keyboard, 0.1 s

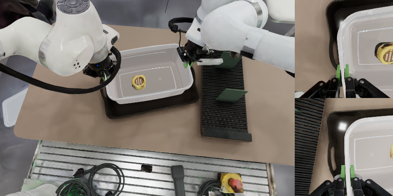R 155 647 395, -15 97 -17, -97 -18 -17, 9. L -163 648 338, 0 100 0, 98 0 18, 10. Camera 889, -1 93 36, 100 1 0

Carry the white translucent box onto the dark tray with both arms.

R> a1 z37 L> z36
